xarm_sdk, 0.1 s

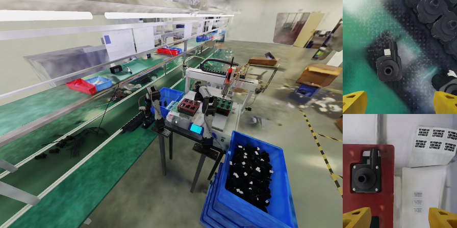R 414 -4 354, 47 0 -88, 2 -100 1, 50. L 125 525 157, -27 26 -93, 66 75 2, 58. Camera -639 -262 1052, 66 38 -64, 50 -87 0
right.set_servo_cartesian([413.6, -3.8, 353.7, 179.1, -28.0, 1.6])
right.set_gripper_position(452)
left.set_servo_cartesian([125.4, 525.3, 157.5, 178.8, -21.6, 139.1])
left.set_gripper_position(523)

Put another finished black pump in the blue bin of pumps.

right.set_servo_cartesian([428.7, 13.1, 353.5, 179.5, -30.6, -0.6])
right.set_gripper_position(440)
left.set_servo_cartesian([109.2, 521.9, 139.8, 181.0, -23.4, 141.3])
left.set_gripper_position(528)
